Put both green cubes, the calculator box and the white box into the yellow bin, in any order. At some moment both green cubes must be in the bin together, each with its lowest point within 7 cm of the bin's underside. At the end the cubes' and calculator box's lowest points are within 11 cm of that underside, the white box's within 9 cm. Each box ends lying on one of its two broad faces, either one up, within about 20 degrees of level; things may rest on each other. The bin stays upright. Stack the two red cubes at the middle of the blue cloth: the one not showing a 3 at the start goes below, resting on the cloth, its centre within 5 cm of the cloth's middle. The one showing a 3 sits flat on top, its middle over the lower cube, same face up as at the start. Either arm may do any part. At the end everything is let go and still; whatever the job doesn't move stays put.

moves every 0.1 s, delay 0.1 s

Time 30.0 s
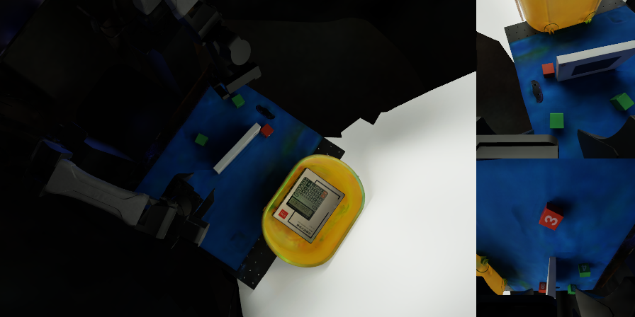C584 R474737263523593530420500560065 L496743328536577447417501445069

R517525517 L495504504502500503500
R518528514500500500495 L495504504502500503500
R513523508 L495504504502500503500
R512527510500501501489 L495504505502500503500
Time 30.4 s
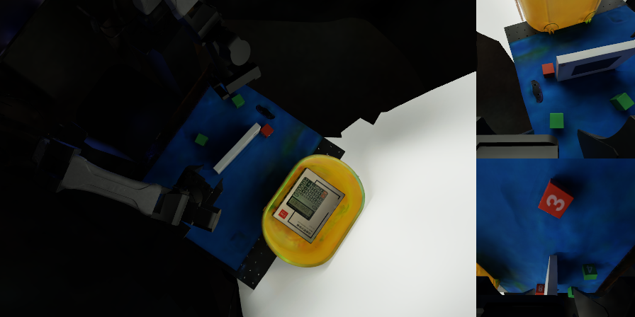C584 R480743269523593530419501558061 L496743328536577447417501445069

R512527514500501501492 L495504505502500502500
R513524514500501501489 L495504505502500502500
R511522512 L495504505502500502500
R506517506499501502460 L496502504
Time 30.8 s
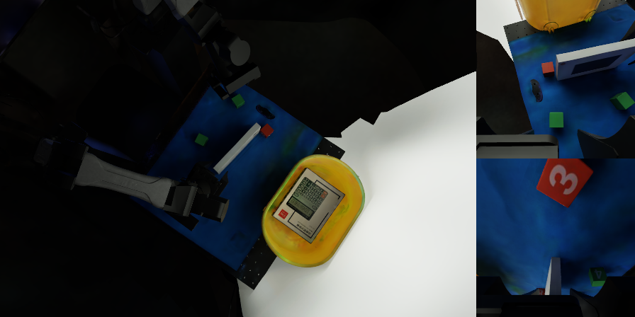C584 R484749274523592531418501558045 L495744328535577447417501445069

R503511499499502502460 L497501503
R501507496499502501467 L497501503
R498506497499500502485 L497501503
R498506497499500502487 L497501503
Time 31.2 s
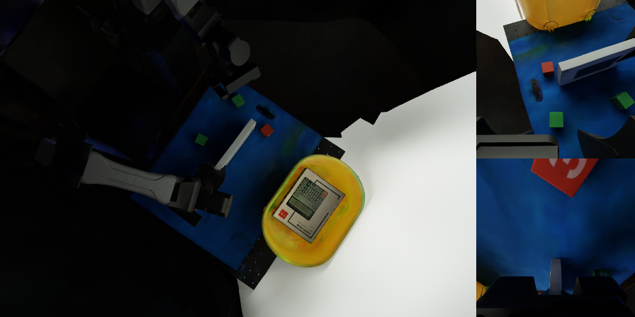C584 R486751275523592531419501559013 L495744328535577448417501445069

R498506497499500502488 L497501503
R498494496499500501488 L497501503
R498481496498500499490 L498500502
R498468494497500496490
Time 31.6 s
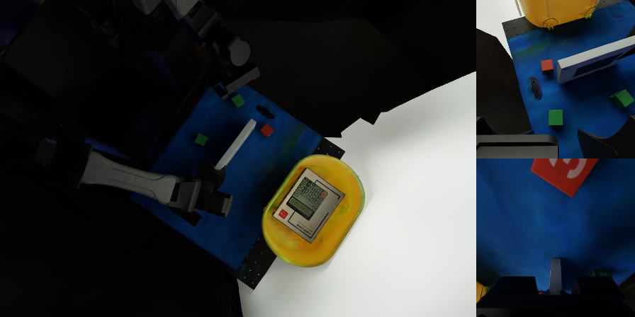C584 R485751275523592531419500559012 L494744329534579449417500445069

R498456492495499493490
R500442486490498486490
R503428480486496480490
R509418476483495474490
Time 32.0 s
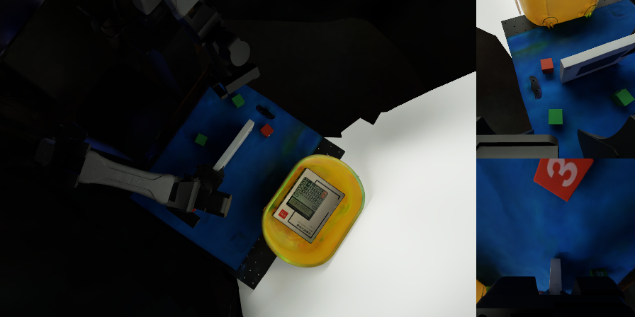C584 R484748274522594527419503558011 L494744329534579449417500445069

R509430481487495477490
R513435479486495476490
R517439479484495475490
R521435477482495473490
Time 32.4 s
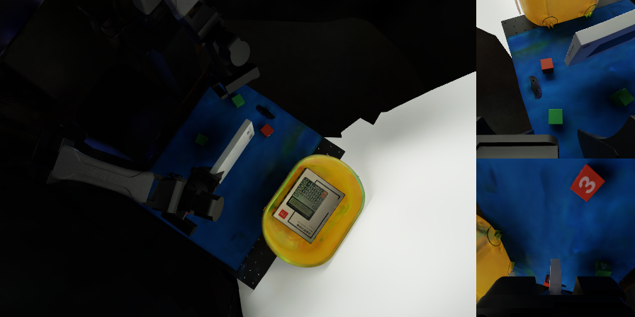C584 R485735269535592517418521553012 L494744329534579449417500445069

R525427476480495469490
R521433481484496473490
R523430480483496472490
R525432479482495472490
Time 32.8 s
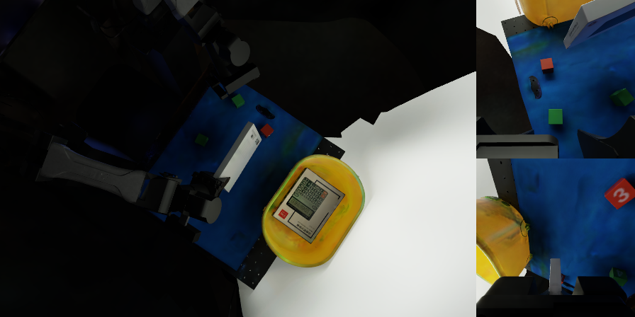C584 R490727264548588506420541545012 L494744329534579449417500445069

R528430476480495470490
R523434480484496473490
R526428478482497471490
R520432484486498475490
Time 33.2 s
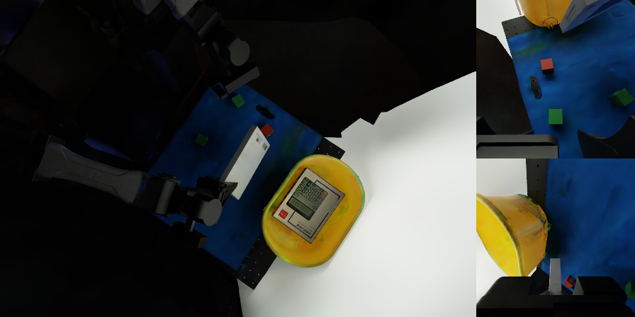C584 R495723260558581498424555534012 L494744329534579449417500445069

R523427482483497472490
R518430485487498475490
R523425482484497472490
R518429484487498475490
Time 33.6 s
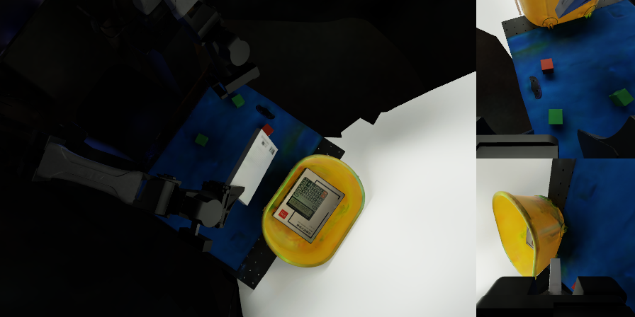C584 R500719257566575493429565526012 L494744329534579449417500445069

R523424481483498472490
R519429484486499475490
R524427480483498472490
R529426477481497470490
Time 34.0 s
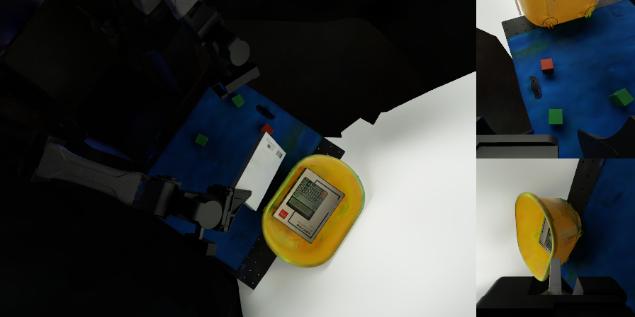C584 R504714254574567489435574517012 L494744329534579449417500445069

R525432479483498473490
R530437476482498472490
R535446474480498472490
R540457471478498472490
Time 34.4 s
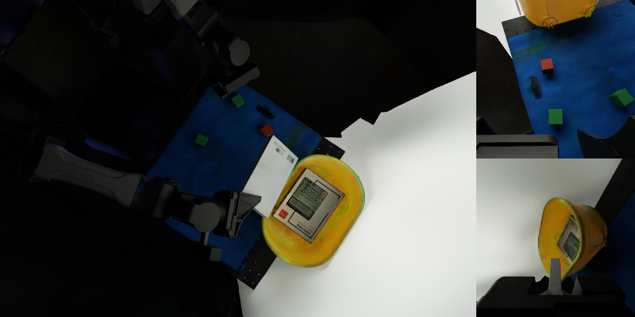C584 R510706250584552484447585504012 L494744329534579449417500445069

R540463471478498472490
R533463474481499475490
R527459477483499476490
R523452481485499476490
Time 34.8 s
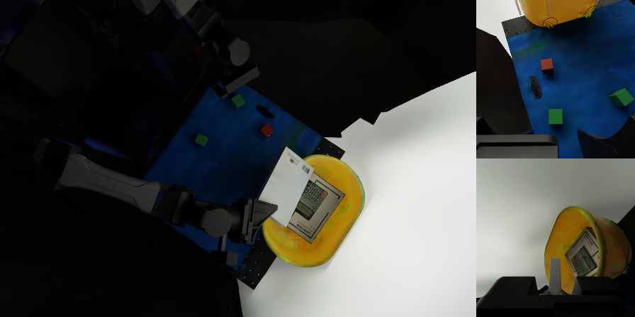C584 R520712245589541481457590490012 L494744329534579449417500445069

R520446483486500476490
R517447485488500477490
R514450487489500479490
R513453487490500481490
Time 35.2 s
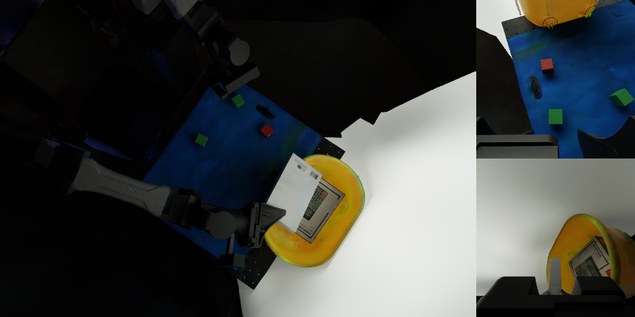C584 R525712242592532480464591481011 L494744329534579449417500445069

R512454487491500482490
R511455487492500482490
R510455488492500482490
R507455489493500483490
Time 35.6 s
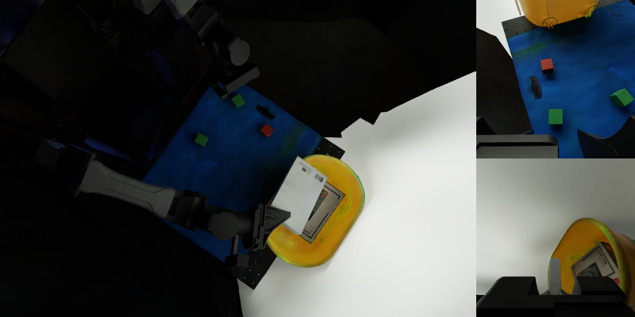C584 R528713241594527479469592477011 L494744329534579449417500445069

R505455491494500485490
R504455492494500486490
R503455492495500486490
R503456493495500486490
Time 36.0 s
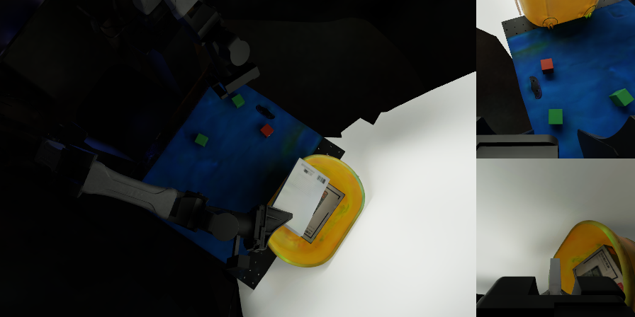C584 R529712240595525479470592475011 L494744329534579449417500445069

R502457493496500486490
R502457493496500487490
R502458493496500487490
R502458493496500487490
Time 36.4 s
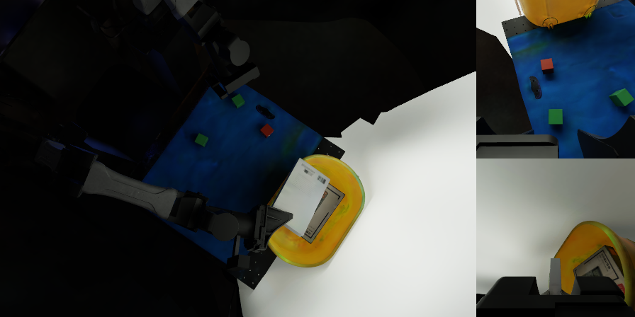C584 R529712240595524479471592475011 L494744329534579449417500445069

R502458493496500487490
R502457493496500487490
R502458493496500487490
R502459493496501487490
R502462494497501488490
R502463496497500489490
R502464496497500489490
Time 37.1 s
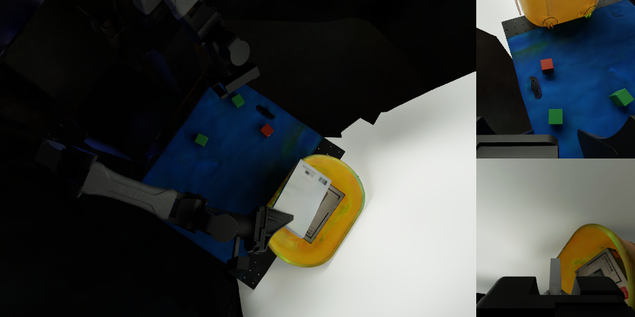C584 R529711239595522479472593474011 L494744329534579449417500445069

R502464496497500489490
R502465496497500489490
R502465496497500489490
R502465496497500489490
R502465496497500489490
R502466496497500490490
R501467496497501490490
R501473497498501492490
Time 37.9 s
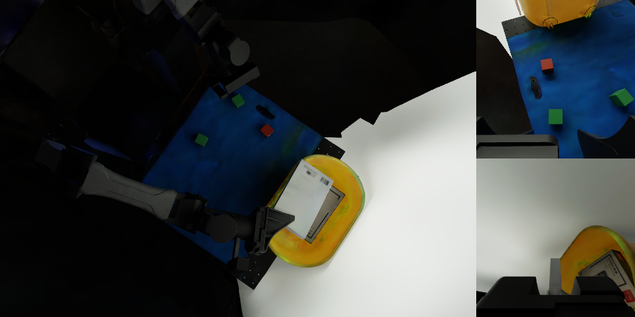C584 R530707239596519479476593473011 L494744329534579449417500445069

R500481498499501494490
R499484499499501496490
R499484499499500496490
R511492493493501498490 L507507489499499498500
R522499486487502501490 L514514479498498497500
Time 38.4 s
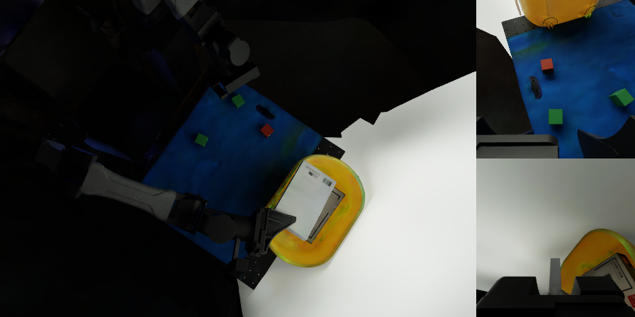C584 R530705238596516479478593471011 L494744329534579448417500445069

R523503485487502502490 L516516476498498496500
R519524494486502508490 L515522478499498498500
R515542505485501513490 L514523482499498499500
R512542507487501513490 L512519485
